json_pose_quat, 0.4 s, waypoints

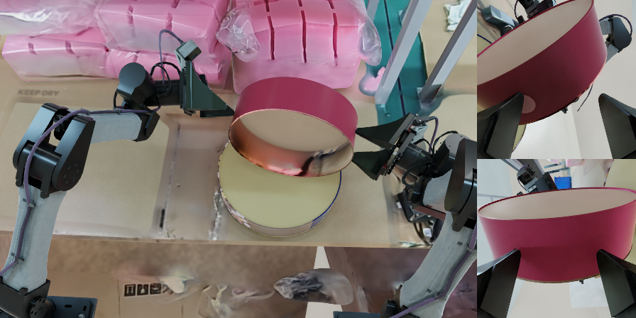R 379 -299 204, 57 82 -4, -9 2 -100, 87. L 428 -4 259, 0 -99 11, -44 10 89, 86. Camera -86 -83 987, 47 5 -88, 5 -100 -3
{"right": {"position": [0.379, -0.299, 0.204], "rotation": [0.669, -0.678, 0.245, -0.181], "gripper": 0.087}, "left": {"position": [0.428, -0.004, 0.259], "rotation": [0.727, 0.650, -0.149, 0.166], "gripper": 0.086}}

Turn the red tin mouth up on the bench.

{"right": {"position": [0.386, -0.288, 0.201], "rotation": [0.655, -0.680, 0.246, -0.219]}, "left": {"position": [0.397, -0.015, 0.239], "rotation": [0.716, 0.614, -0.242, 0.228], "gripper": 0.087}}
